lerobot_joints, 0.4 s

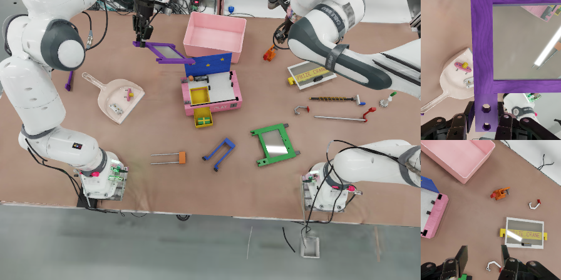R joints 15 -22 22 -123 -11 116 9, 432 -248 435, 35 -11 -93, 49 -82 28, 46. L joints -12 26 -15 -78 6 68 26, 475 338 322, -54 25 -80, -71 -65 27, 30. Camera -207 10 1090, 32 1 -95, 5 -100 1
{"right_j1.pos": 15.2, "right_j2.pos": -21.7, "right_j3.pos": 21.6, "right_j4.pos": -122.7, "right_j5.pos": -10.6, "right_j6.pos": 116.1, "right_j7.pos": 8.7, "right_grip.pos": 54, "left_j1.pos": -12.3, "left_j2.pos": 25.8, "left_j3.pos": -15.4, "left_j4.pos": -78.4, "left_j5.pos": 6.1, "left_j6.pos": 68.1, "left_j7.pos": 26.2, "left_grip.pos": 36}

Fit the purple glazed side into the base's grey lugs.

{"right_j1.pos": 15.9, "right_j2.pos": -21.2, "right_j3.pos": 28.4, "right_j4.pos": -124.7, "right_j5.pos": -17.3, "right_j6.pos": 122.0, "right_j7.pos": 14.9, "right_grip.pos": 54, "left_j1.pos": -13.2, "left_j2.pos": 28.1, "left_j3.pos": -15.5, "left_j4.pos": -76.2, "left_j5.pos": 7.9, "left_j6.pos": 66.9, "left_j7.pos": 27.1, "left_grip.pos": 0}
